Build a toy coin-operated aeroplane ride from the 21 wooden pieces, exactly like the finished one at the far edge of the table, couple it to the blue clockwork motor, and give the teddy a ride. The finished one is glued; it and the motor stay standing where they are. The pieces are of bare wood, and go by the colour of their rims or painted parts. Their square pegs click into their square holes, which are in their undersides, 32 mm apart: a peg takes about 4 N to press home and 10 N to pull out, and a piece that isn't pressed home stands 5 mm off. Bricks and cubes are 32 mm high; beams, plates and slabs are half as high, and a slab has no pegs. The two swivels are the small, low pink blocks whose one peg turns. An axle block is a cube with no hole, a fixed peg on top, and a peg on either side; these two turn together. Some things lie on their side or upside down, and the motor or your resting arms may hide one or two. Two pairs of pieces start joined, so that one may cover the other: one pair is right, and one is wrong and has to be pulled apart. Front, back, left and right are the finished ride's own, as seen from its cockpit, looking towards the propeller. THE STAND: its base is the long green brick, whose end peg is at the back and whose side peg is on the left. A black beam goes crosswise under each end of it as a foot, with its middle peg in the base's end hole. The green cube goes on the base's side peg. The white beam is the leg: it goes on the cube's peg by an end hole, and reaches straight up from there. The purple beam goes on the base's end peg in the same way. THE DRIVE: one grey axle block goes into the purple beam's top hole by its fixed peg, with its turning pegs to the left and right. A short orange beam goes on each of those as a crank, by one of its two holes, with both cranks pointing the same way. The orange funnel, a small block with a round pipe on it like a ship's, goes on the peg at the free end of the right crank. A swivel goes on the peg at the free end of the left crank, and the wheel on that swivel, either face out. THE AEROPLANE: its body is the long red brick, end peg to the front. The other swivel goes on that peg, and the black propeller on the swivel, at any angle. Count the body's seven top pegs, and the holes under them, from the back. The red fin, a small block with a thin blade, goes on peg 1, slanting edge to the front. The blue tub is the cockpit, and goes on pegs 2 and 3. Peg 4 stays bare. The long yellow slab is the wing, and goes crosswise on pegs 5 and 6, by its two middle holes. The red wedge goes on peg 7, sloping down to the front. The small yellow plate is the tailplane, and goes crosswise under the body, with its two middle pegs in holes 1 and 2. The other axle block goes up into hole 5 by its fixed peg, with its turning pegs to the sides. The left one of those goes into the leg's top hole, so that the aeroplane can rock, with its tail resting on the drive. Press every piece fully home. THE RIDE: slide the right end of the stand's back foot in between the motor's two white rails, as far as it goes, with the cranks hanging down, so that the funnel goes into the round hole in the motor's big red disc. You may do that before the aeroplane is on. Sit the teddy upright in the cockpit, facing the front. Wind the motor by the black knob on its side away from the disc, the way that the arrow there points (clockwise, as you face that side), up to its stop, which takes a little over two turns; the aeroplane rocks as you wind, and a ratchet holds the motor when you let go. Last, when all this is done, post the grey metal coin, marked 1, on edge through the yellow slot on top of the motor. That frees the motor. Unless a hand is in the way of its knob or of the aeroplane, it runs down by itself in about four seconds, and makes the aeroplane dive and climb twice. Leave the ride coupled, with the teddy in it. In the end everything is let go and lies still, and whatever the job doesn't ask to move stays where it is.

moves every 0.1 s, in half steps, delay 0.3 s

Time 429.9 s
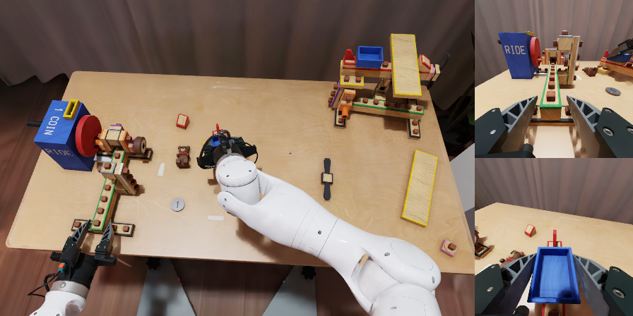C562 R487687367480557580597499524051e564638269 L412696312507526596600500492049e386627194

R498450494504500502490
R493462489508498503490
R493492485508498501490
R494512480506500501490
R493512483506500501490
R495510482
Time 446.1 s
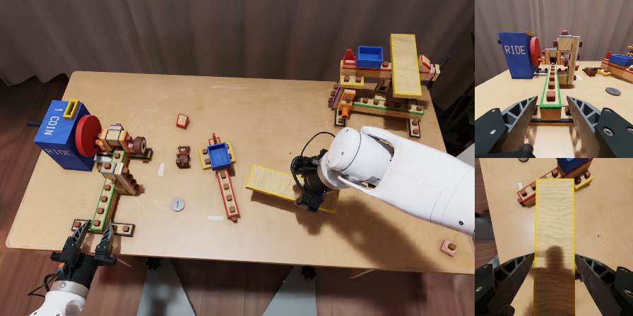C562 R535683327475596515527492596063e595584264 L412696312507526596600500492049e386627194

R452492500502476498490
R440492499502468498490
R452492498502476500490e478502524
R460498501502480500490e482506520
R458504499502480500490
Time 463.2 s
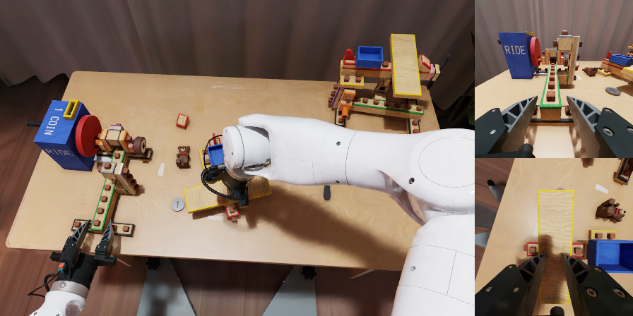C562 R493689330480598506475489596024e563587290 L412696312507526596600500492049e386627194

R498506500
R496512500
R496514500
R498512500
R500512500
R502512500
R502514500
R504516502
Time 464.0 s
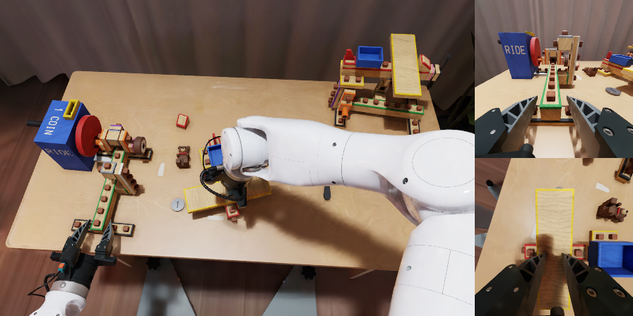C562 R492691330480598506475489596024e563588290 L412696312507526596600500492049e386627194

R504516500
R504514500
R504518498
R506518498
R506516496
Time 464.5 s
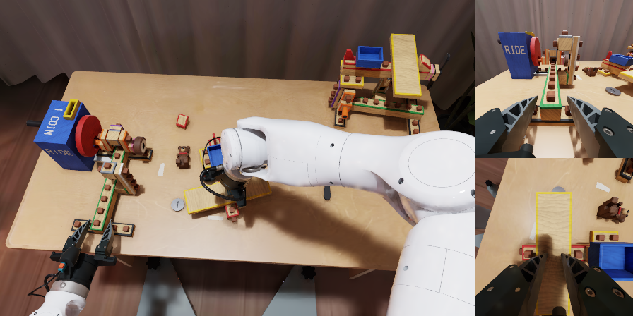C562 R492692331480598506475489596023e562589291 L412696312507526596600500492049e386627194

R508514495
R507502493
R507490493
R507478491
R506468498
R502478500
R502492502
hold
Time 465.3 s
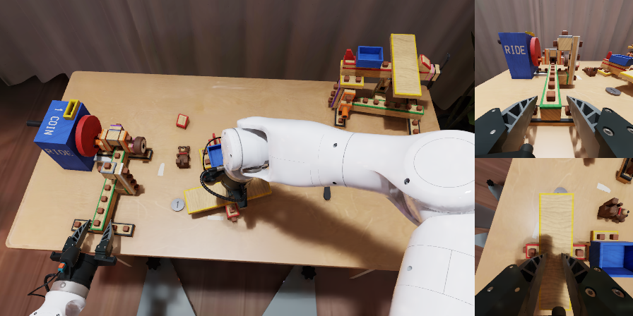C562 R493689329480598505475490596023e563587290 L412696312507526596600500492049e386627194

hold
R506474498 L500474500
R512450495 L500448500
R508460501 L502434504500502502510
R504484504 L504434506500502502510
L512436519499504506505
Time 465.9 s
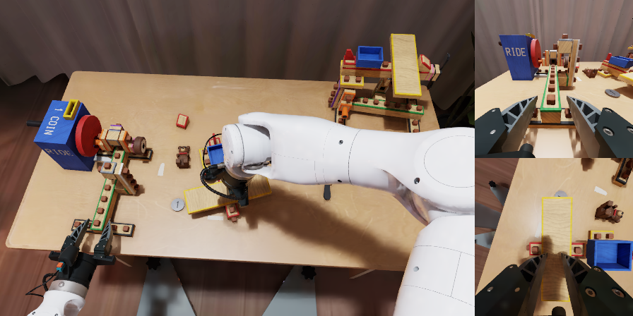C562 R493684329481598505475490596023e565585289 L412691313507526596600500493049e385624194

L519440533497506510500
L523442538499508512500
L523444538499508512500
L523442540499508512500
L526436546501508512500
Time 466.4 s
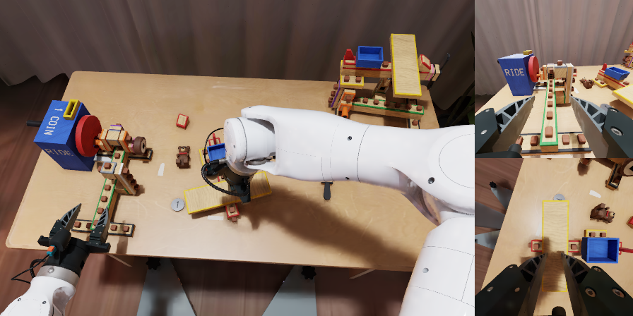C562 R494682329480598506475489596023e566582288 L415677318509529595599507489058e380617195

L516458529500504506500
L519464535499504506500
L526468548495506512500e473504560
L535452561499510514500e470504579
L539470563495508512500
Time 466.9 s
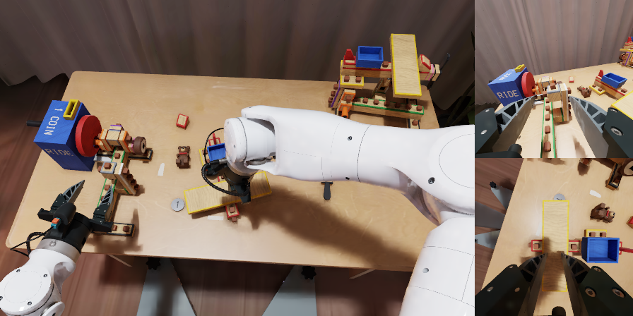C562 R494682329480598506475489596023e566582288 L419667326511532594598514484058e376617202

L540488567493506511500
L540492571495506510500
L522490546499504506500
L524490544496504502500
L531506554490502503500
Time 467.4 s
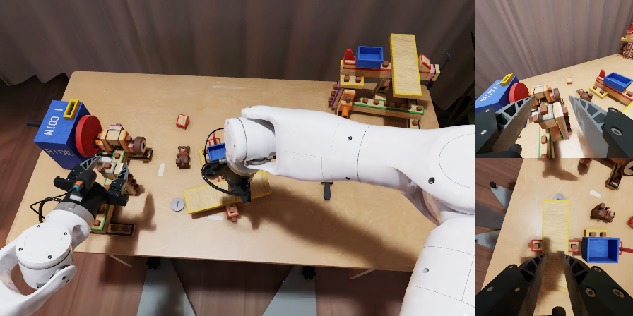C562 R494682329480598506475489596023e566582288 L428663341512541590594524477058e372622221

L538498569490502503500
L526494546
L526494546496502498500
L533510554488502499500
L540506567488502497500
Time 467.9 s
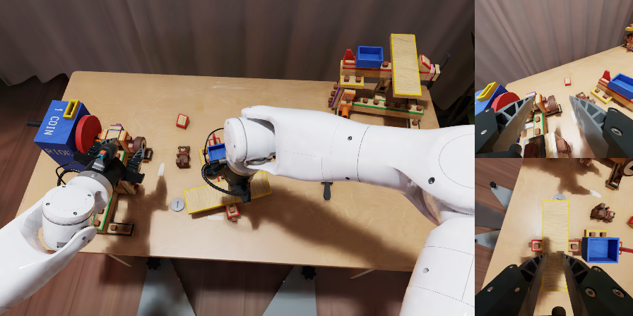C562 R494682329480598506475489596023e566582288 L434664352512548587593525473058e377631235

L526496544494500497500
L523510538494500495500
L528532546488502495500e529508554
L533540555486502495500e534504565
L528542550487502493500
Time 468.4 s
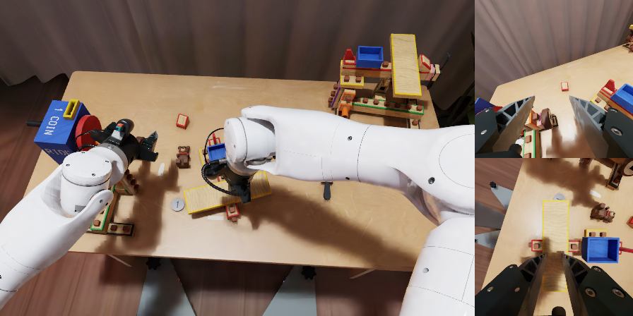C562 R494682329480598506475489596023e566582288 L440666363514555582593521470058e385638248

L526552542487502491500
L523558540489500493500
L514532527494500497500
L516532523494500495500
L516540529491500493500
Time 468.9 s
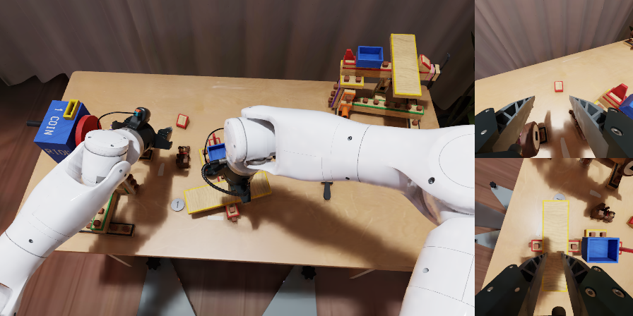C562 R494682329480598506475489596023e566582288 L447679374518564575594512467058e392640259

L518546527492502495500e523494534
L514534525494502497500e517492531
L507518515
L509514513498500496500
L509516513498500496500
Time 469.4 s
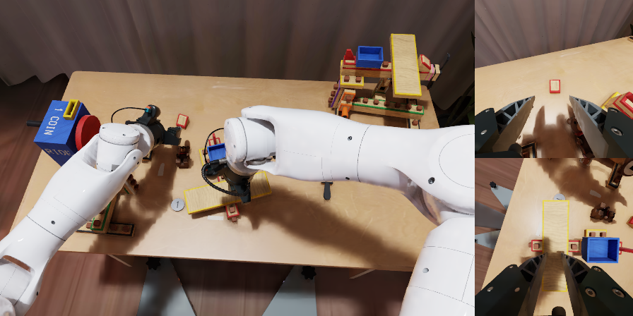C562 R494682329480598506475489596023e566582288 L451689380522568570594505466058e398640266

L509518511496500498500
L509512509
L507510509498500498500
L507510509
L507508509498500498500
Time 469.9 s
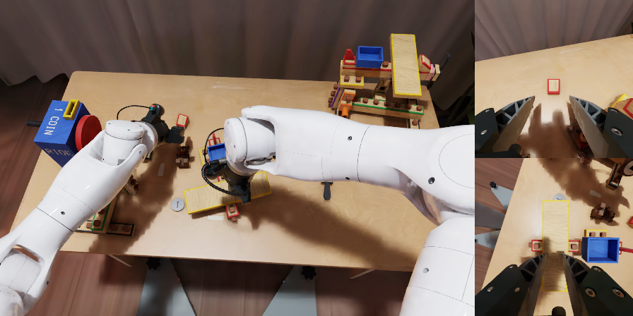C562 R494682329480598506475489596023e566582288 L452694383523570568594502465058e401640270

L509510507
L504504506
L502500502e497492506
L502498502
L496498502
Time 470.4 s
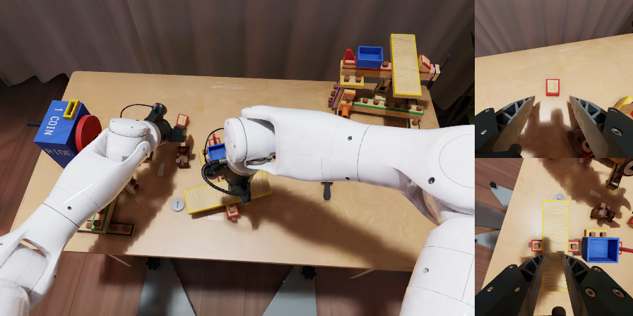C562 R494682329480598506475489596023e566582288 L453697385524571566594500466058e403640272

hold
hold
L503512516500502500500
L508524527
L512526525
L512520519
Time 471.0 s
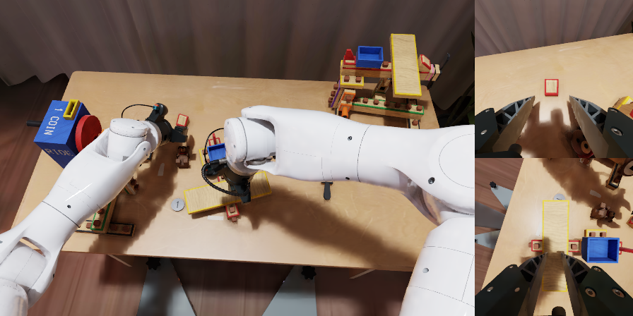C562 R494682329480598506475489596023e566582288 L454697385525571566594500465058e404639273

L509516517
L509514513
L509512511
L507508507
L507506507
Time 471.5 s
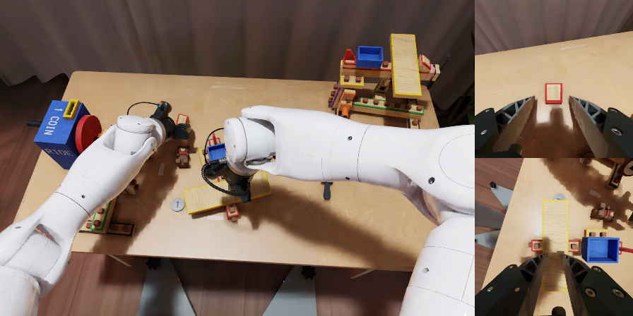C562 R494682329480598506475489596023e566582288 L455702391525571566594500465058e409638277

L509508509
L509510509
L508508505
L506502501500500498460
L504500500500500498460
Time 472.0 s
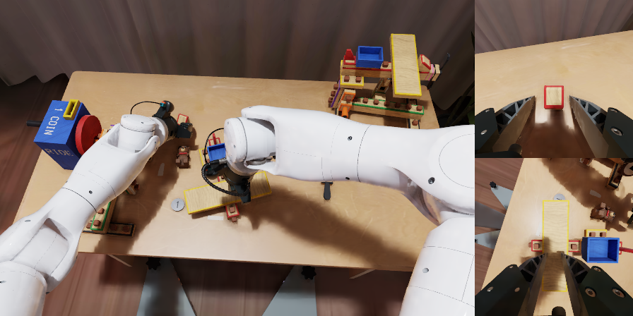C562 R494682329480598506475489596023e566582288 L456705393525571566594500465058e412637280

L504500500500500498460
L504500500500502500470
L504500500500502500470
L502500500500500500470
hold
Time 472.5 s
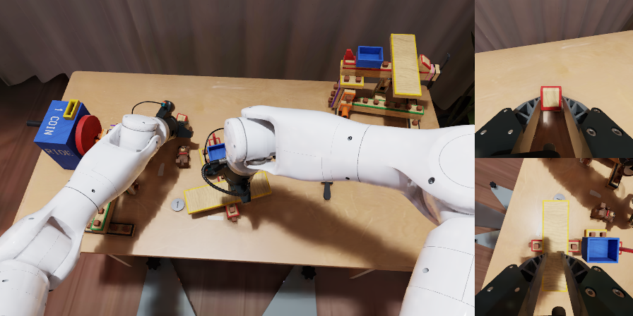C562 R494682329480598506475489596023e567582288 L456705394525571566593500465031e413637280

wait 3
R527500506 L502474498
R553500510 L502446498
R572500516 L511434487498506500490
R576500516 L518442472496510500490
R571500514 L521448468496510500490
R569500514 L523450464494510502490
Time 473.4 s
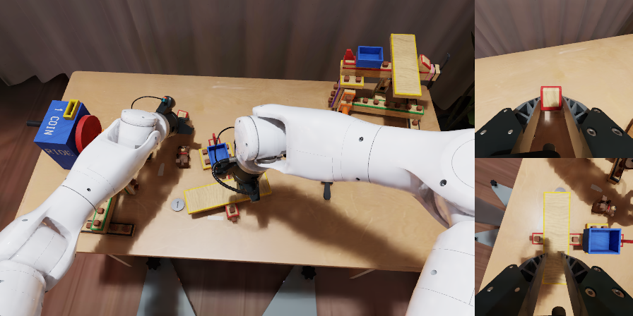C562 R500682330480598505474490596023e570581286 L458699393526571565593500464031e411637280

R570498516 L527448460494512502490
R570498516 L531446461496514500490
R549498512e525508482 L516464475498508500490
R549500512e525510482 L518466472496508502490
R555500511 L525462460494512502490
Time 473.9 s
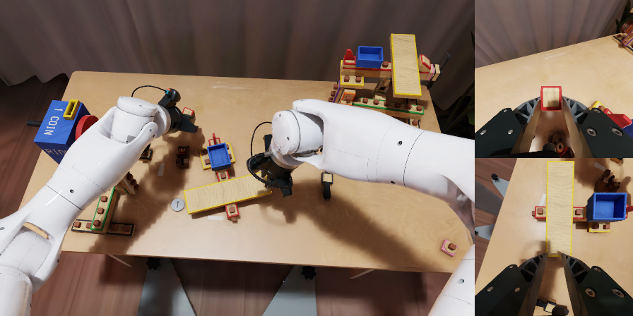C562 R518682333480598505474490596023e578580281 L465685384531575559589498454031e405635278

R567502514 L535452457496514500490e478476506
R549500510 L518466472498508500490e477470510
R549500512 L519476468498512504490
R557500511 L530480455496516504490
R569500514 L544476446496518502490
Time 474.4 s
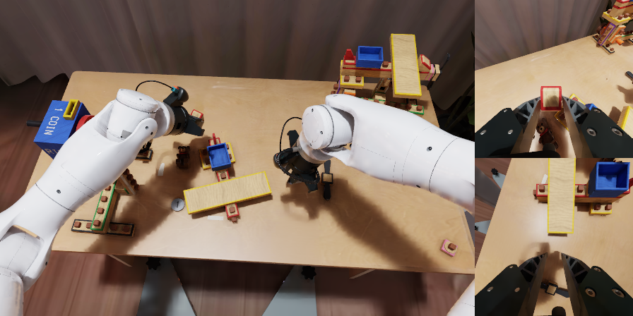C562 R531682336480598505474490596023e584581276 L472676374537577552584496446031e402633278

R547498510 L523484466498510502490
R537498511 L525494464500512502490
R537500509 L534500451498516500490e486482501
R545500510e513512487 L543502440498518500490e486482503
R531500506e511512491 L523500464500510502490
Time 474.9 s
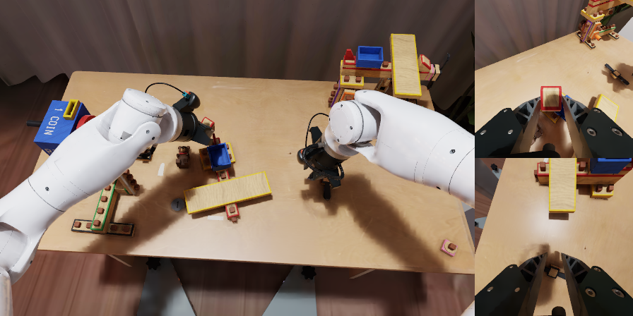C562 R543682338480598505475490596023e587581273 L480671364541579546578496437031e398628280

R512502503 L529500461500512500490
L536500451500514500490e492486503
L543502440500516500490e492484505
L525500462502512500490
L527502462502510498490
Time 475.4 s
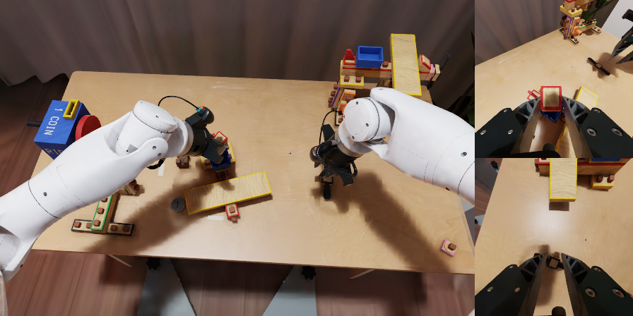C562 R550682340480598506475489596023e589583271 L489671352547579539569494428031e397626280

L534504453502512498490
L547508438502516498490e500492506
L533506457502512500490e499486508
L525514462504510500490
L531522459504510498490
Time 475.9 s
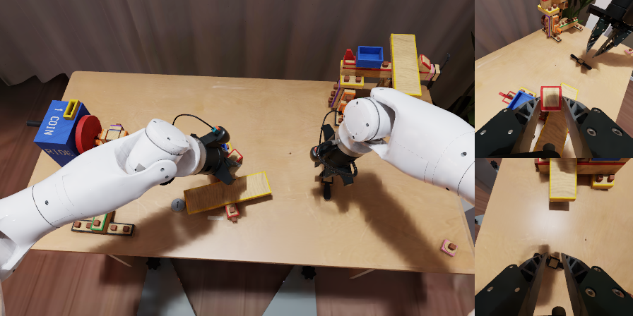C562 R550682340480598506475489596023e589583271 L499672340553578534560494421031e396625280

L539536441502512498490
L531524457502508498490
L525534462502508498490
L527544464504508498490
L532558451502510498490e516546477
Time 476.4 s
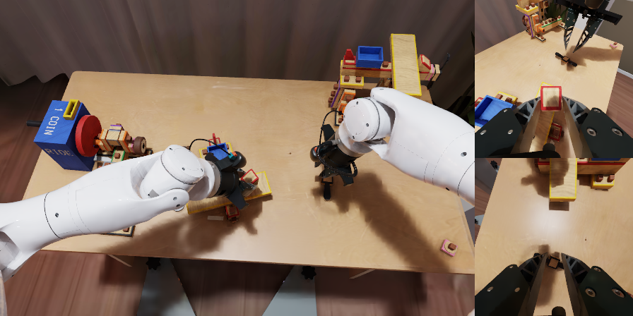C562 R550682340480598506475489596023e589583271 L508677328557576531552496415031e398627280

L523540466500506498490e514542475
L521544464498504498490
L523544466504506498490
L525550460502508498490
L519542466e515540467
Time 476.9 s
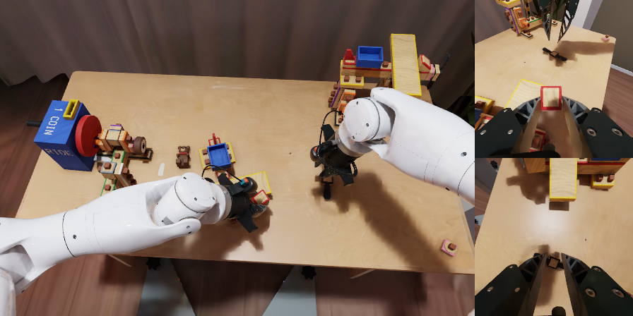C562 R550682340480598506475489596023e589583271 L514685321561573531547498412031e400633276

L510526481e513540465
L510522479498502496490
L509518485
L507522483
L509518487500502500490e510522477
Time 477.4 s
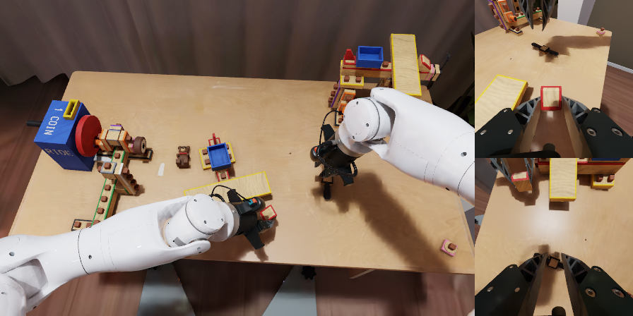C562 R550682340480598506475489596023e589583271 L519694315563572530544499410031e404640272

L507516489e510524475
L505514488500502498490
L505512490
L503514490
L503512492e506516481
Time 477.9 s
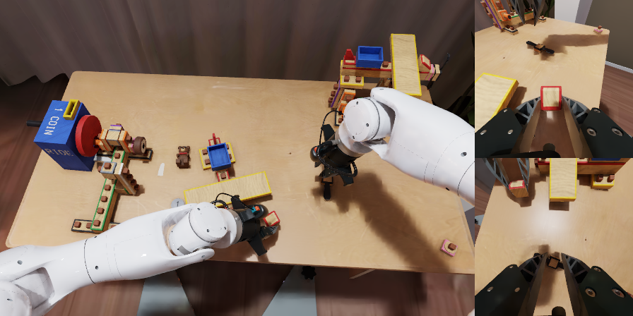C562 R550682340480598506475489596023e589583271 L521697312565570530542500409031e405644268

L502506496e505514484
L500504496
hold
hold
hold
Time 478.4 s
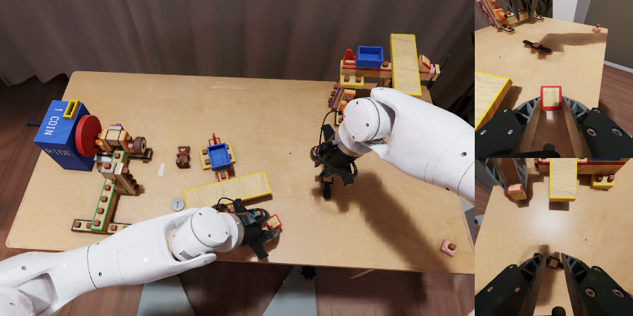C562 R550682340480598506475489596023e589583271 L522699311565570529541500409031e406646266

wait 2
L500510500
L500518498
L502518496
L504516496
L504514498e506514481
L502512496e508516479
L502512496
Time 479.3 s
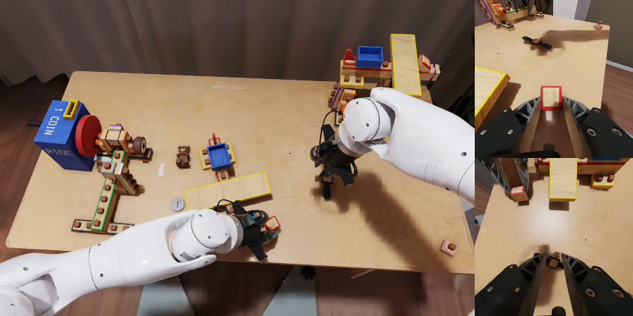C562 R550682340480598506475489596023e589583271 L522702311565570529542500409031e406646265

L502510498
L502504500
hold
hold
hold
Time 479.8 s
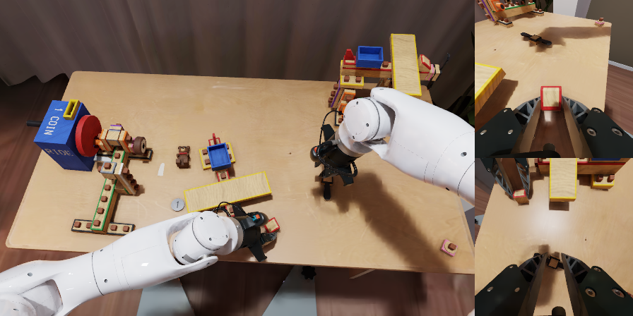C562 R550682340480598506475489596023e589583271 L522705310565570529542500409031e408648263

L502500498502500500519
L502500498502500500519
L502500498500500500516
hold
hold
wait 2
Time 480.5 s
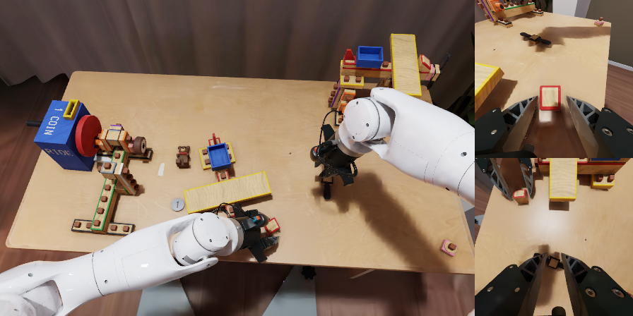C562 R550682340480598506475489596023e589583271 L522706310565570530541500409048e407648262

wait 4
R483506483500498496536 L479478492
R465512465499494492536 L460458483
R472508472500494496523 L467472491
R467508471500494496505 L461484485
R461514461499494492500 L444486477
R454516454497492492500 L438486477
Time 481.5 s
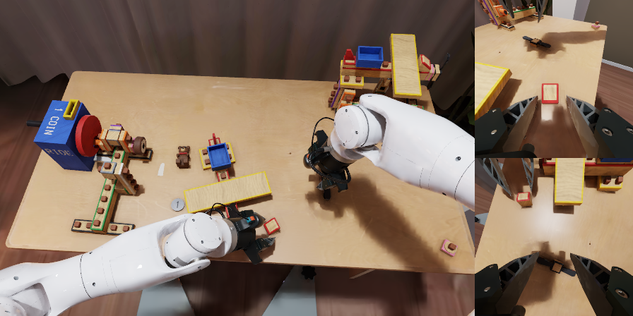C562 R546684335483598504472491596059e589582271 L517700308565570530541500409048e401646260

R456514457497492492500 L438494477e447476462
R457514459499492492500 L434500473e444470456
R454514456499490492500 L427504470
R467510467498492494500 L448504478
R467512469498494496500e491512511 L448504478
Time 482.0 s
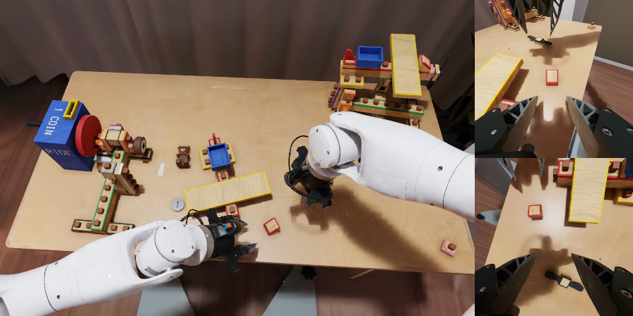C562 R536687326490599503467494594059e587582273 L503697302565570530541500409048e390640254

R465514467500494494500e489514513 L444500477
R460514459498494494500 L438504477
R467510469498494494500 L450504480e467464469
R480506482 L469504487e482480475
R483506485 L475502488
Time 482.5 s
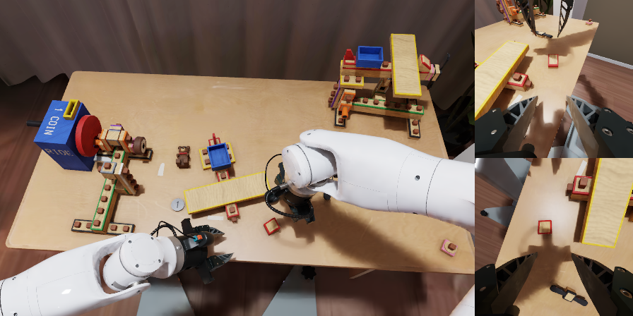C562 R529690318495600502463497593059e585583276 L491697297565570530541500409048e380632248

R485506485500498498500 L475500488
R483504483 L473502488
R485504487500496498500 L479502490
R487504491 L483502493
R489504491 L485502493
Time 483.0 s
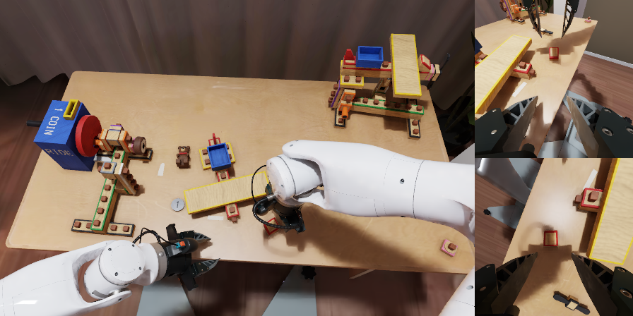C562 R525691313498600501460499592059e582584278 L483697294565570530542500409048e374625243

R491504491 L483502493
R489502491500498498500 L483500491
R491502493 L487500493
R494500495 L494502497
R498500496
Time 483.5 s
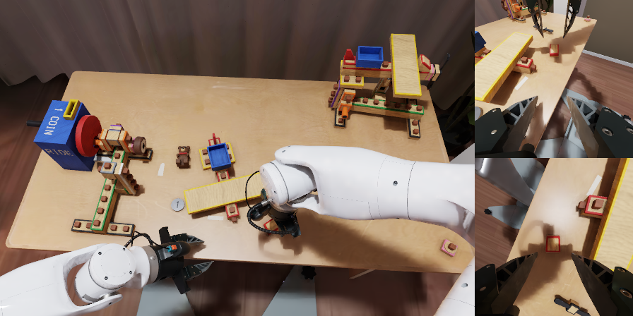C562 R523692311499600501459499591059e581584279 L480697293565570530542500409048e372622242

hold
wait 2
R498518500
R500536498
R502528496
R502526496
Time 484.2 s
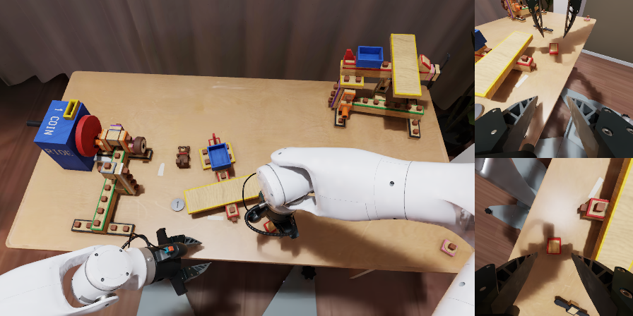C562 R522693310500600501458499591059e580585280 L479697292565570530541500409048e371620242

R500526500
R502526498
R502522498
R502518500
R500518500
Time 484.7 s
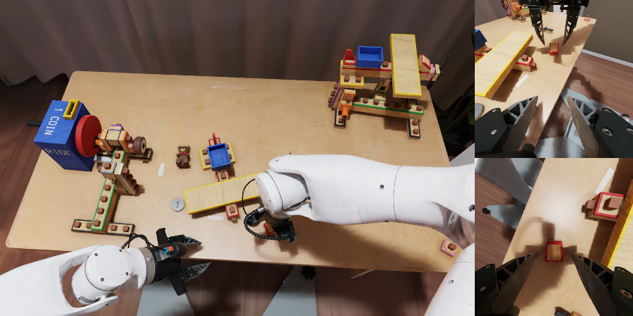C562 R522700310500600501459499591059e579589281 L478697292565570530541500409048e371620242

R500516500
R500516500
R502514500
R502510500498500500460
R500504500498500500460
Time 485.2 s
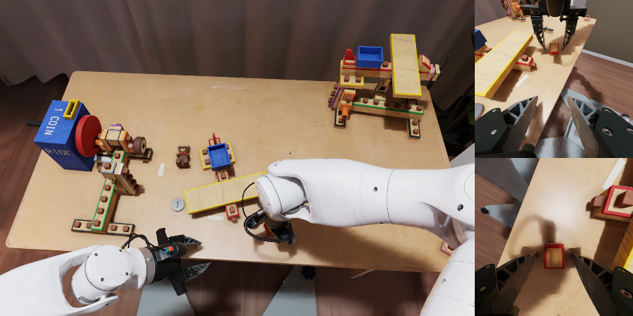C562 R522704310500600501459499591059e578591282 L478697292565570530541500409048e371620242

R500502500500500500460
R500500498500500500471
R500500500500500500471
R500500500500500500471
hold
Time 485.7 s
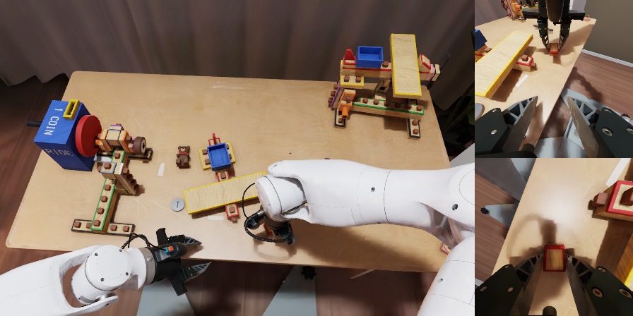C562 R522705310500600500459500591030e578591282 L478697292565570530541500409048e371620242

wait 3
R500476500
R500450500500498500490
R493448509502486500490
R485460513504474500490
R481472512504466498490
R481476510502464498490
R481478512502462498490
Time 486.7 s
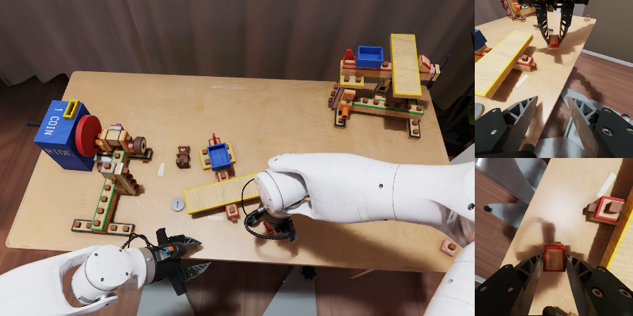C562 R521698310500600500453500588030e578587282 L478697292565570530541500409048e371620242

R481480514504464498490
R481480514504464498490
R479482512504462500490
R479484512504464500490e487492507
R481486510504464498490e487494507
